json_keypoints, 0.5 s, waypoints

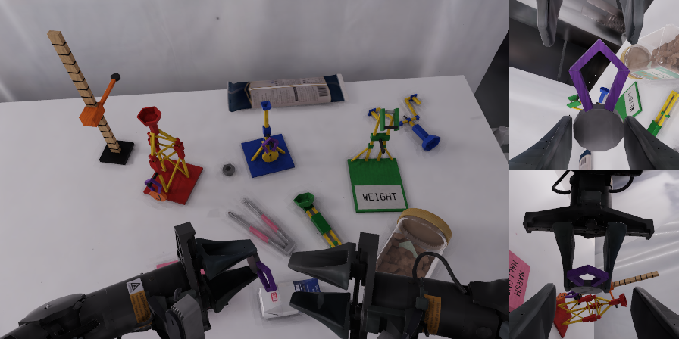R 160 -36 249, 29 94 -15, 43 1 90, 53. L 199 28 224, 38 -91 -18, -44 0 -90, 33. Camera 3 5 707, 58 1 -82, -4 -100 -4
{"right": {"points": [125.3, -149.4, 267.9, 144.5, -36.6, 216.4, 176.0, -35.5, 282.5]}, "left": {"points": [153.7, 137.3, 245.5, 187.0, 28.1, 200.1, 210.4, 28.3, 248.0]}}

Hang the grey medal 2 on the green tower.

{"right": {"points": [135.8, -122.4, 259.0, 156.8, -9.8, 207.7, 188.9, -9.6, 273.7]}, "left": {"points": [154.3, 137.6, 247.9, 189.5, 28.0, 206.7, 210.2, 28.9, 249.2]}}
